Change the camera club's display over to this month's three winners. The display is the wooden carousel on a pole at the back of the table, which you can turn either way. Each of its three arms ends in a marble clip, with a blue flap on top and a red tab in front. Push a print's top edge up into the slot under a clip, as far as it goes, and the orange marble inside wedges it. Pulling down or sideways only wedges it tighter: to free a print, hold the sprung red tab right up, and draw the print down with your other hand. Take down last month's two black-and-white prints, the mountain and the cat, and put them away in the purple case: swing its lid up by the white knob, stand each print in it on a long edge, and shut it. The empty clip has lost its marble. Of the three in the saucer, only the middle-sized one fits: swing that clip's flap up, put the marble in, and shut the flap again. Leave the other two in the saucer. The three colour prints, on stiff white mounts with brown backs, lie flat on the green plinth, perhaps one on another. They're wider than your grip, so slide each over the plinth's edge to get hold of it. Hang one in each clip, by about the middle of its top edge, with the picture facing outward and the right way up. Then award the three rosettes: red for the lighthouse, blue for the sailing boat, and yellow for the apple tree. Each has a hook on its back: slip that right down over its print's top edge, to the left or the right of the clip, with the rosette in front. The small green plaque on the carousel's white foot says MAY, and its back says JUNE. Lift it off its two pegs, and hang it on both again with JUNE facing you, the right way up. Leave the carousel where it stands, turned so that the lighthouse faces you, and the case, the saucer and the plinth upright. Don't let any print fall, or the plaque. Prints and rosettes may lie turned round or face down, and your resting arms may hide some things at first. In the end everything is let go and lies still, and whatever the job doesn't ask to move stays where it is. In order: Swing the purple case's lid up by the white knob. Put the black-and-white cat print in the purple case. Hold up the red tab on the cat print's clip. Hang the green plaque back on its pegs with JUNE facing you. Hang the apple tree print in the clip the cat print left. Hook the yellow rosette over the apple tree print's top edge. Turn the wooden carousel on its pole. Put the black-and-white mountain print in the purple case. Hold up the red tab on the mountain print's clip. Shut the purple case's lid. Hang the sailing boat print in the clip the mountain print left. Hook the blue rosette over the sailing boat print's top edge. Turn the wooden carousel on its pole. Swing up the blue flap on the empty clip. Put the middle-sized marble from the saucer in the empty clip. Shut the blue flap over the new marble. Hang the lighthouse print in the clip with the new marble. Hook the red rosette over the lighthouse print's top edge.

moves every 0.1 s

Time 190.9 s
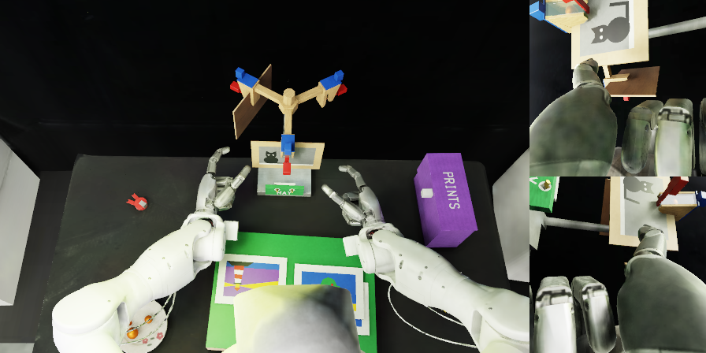C563 R542776380415503552454447428095e611727280 L484767390581486557455549575095e417732287

R503499500499501501500e501499500
R510498501496504504500e504496499
R518496503493507508500e507492497
R525495503491510512500e510489496
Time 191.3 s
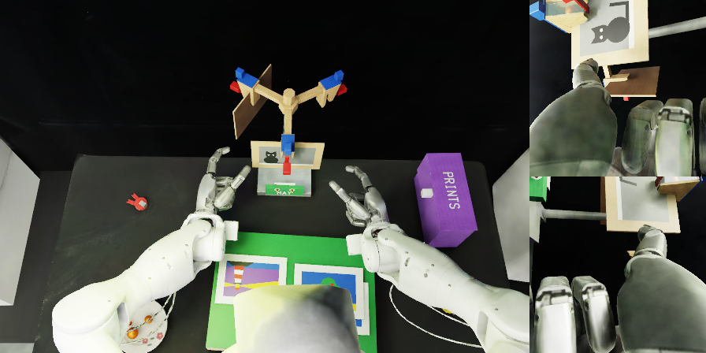C563 R548774381419500559454437437095e613724279 L484767390581486557455549575095e417732287

R530495501489511514500e512486494
R531497500488512514500e513486493
R530498498488512513500e512487493
R526499496490511512500e510488493
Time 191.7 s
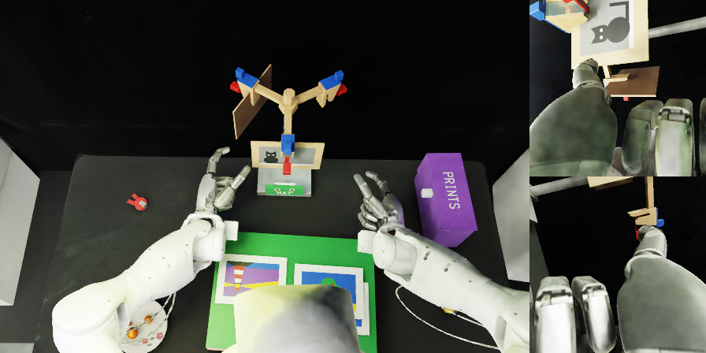C563 R561773380431495572460419457095e618719277 L484767390581486557455549575095e417732287

R520500496492509509500e507491495
R512500498495505506500e504495497
R505500499498502502500e502498499
hold
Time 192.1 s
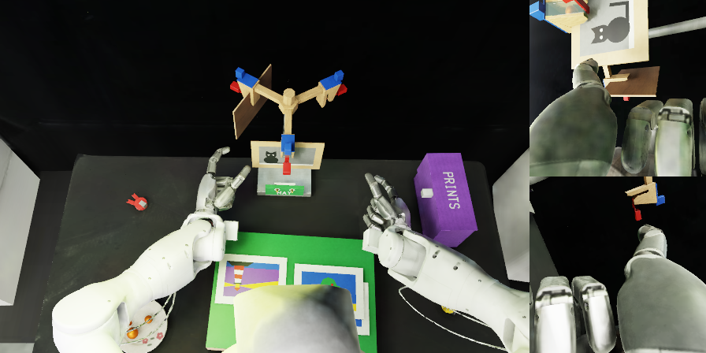C563 R565773379437495577464414465095e620717275 L484767390581486557455549575095e417732287

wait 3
Re500500500
R501500501499501502500e500498501
R502500501497502504500e500496502
R503500501496503506500e500494503
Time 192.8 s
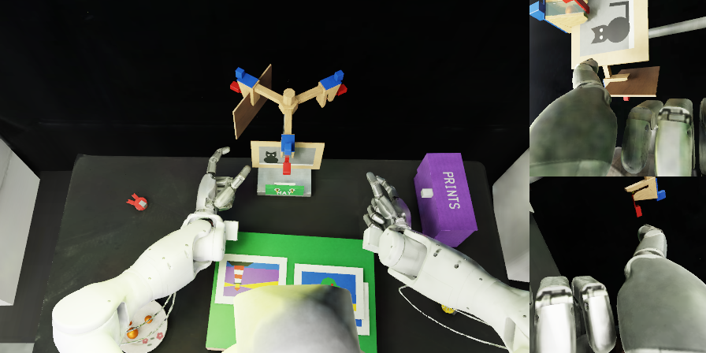C563 R565773379438495578465412467095e620716275 L484767390581486557455549575095e417732287

R505500501495504508500e500492503
R506499502495505509500e500490504
R508499502494507510500e500489504
R509499501493508511500e500487504
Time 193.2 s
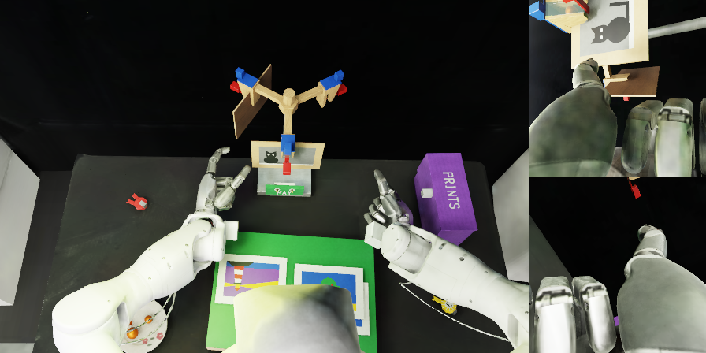C563 R569773380447494585477405479095e620711277 L484767390581486557455549575095e417732287

R511499501493508512500e500486504
R514498501493509512500e500485503
R516498501492511512500e500484503
R518498500493512512500e500484502
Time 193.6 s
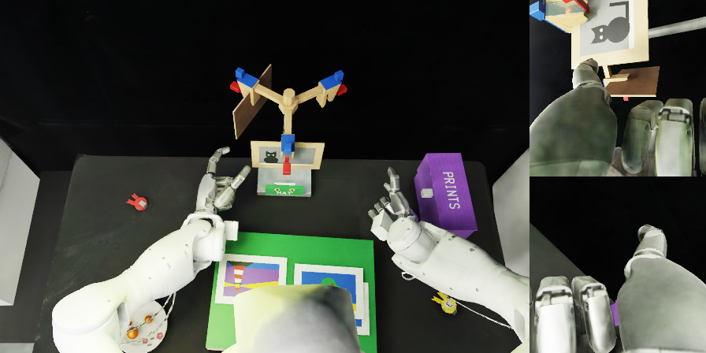C563 R574773380459496591491401491095e620705278 L484767390581486557455549575095e417732287

R519498499494513512500e500484502
R521498498493514512500e500484501
R522497498494514512500e500484500
R523498497495515511500e500484500
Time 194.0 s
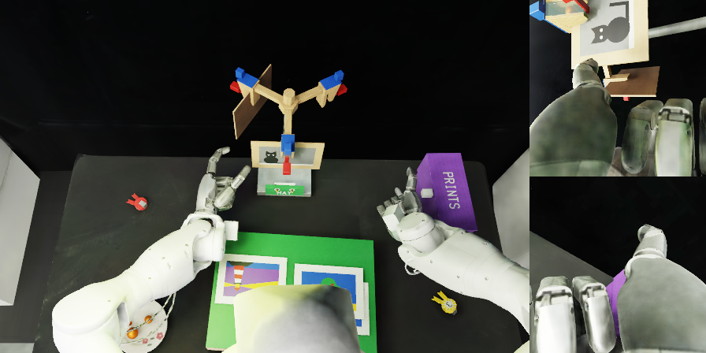C563 R585772379482500598511401502095e621698279 L484767390581486557455549575095e417732287

R523498496495514510500e500485499
R522497496495513509500e501486498
R521497495496513509500e500487498
R519498494497513508500e500489498
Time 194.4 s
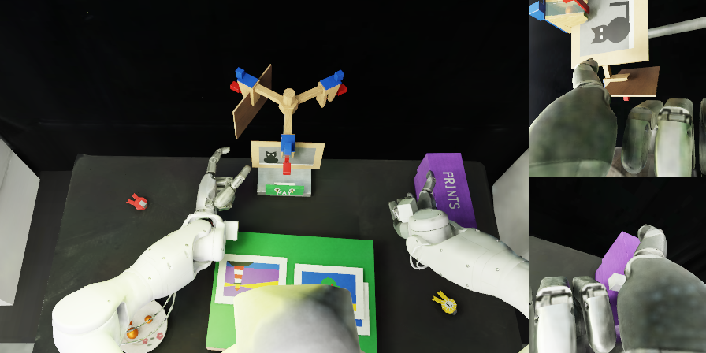C563 R594772376502506600525403505095e621692278 L484767390581486557455549575095e417732287

R516498495498511506500e500491498
R513498496498508505500e500492499
R510498497498506503500e500494499
R506499498499504502500e500497500
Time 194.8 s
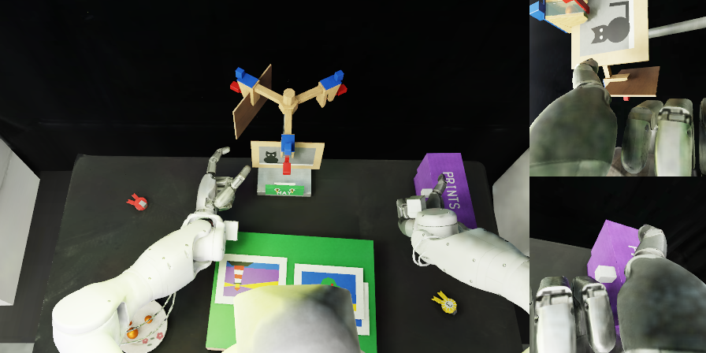C563 R599771375513509599531405505095e621689277 L484767390581486557455549575095e417732287

R503500499e500499500
hold
hold
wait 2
R504495500501500501500
